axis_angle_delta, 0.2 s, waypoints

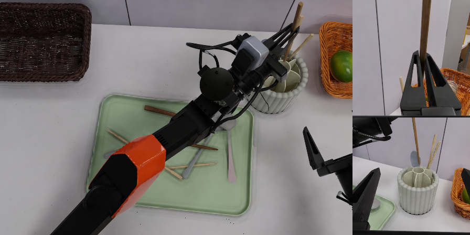R 314 -249 235, 92 38 7, 38 -93 1, 96. L 471 -170 297, 65 -69 31, -73 -68 3, 5. Camera 71 27 925, 33 2 -94, 5 -100 0

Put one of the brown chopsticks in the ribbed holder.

right position: 0.0 0.0 0.0; rotation: 0.23 -0.97 -0.02 0.1; gripper: 9.6
left position: 0.2 -0.2 -0.5; rotation: 0.17 0.96 -0.23 1.8; gripper: 0.0
